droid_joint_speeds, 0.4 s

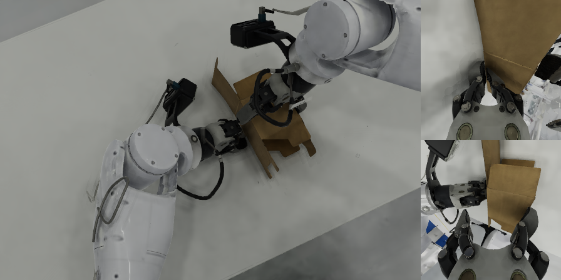R joints -25 -41 15 -91 14 29 62, 413 -158 102, -1 41 -91, 4 -91 -41, 103. L joints 57 -96 -59 -55 26 10 -60, 415 -121 11, 4 -78 -63, 2 -63 78, 0. Camera 222 36 908, 22 -11 -97, -44 -90 0

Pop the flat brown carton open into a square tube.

[0.00, -0.03, 0.00, 0.00, -0.01, 0.04, 0.00, 0.00, 0.00, 0.00, 0.00, 0.00, 0.00, 0.00, 0.00, 1.00]
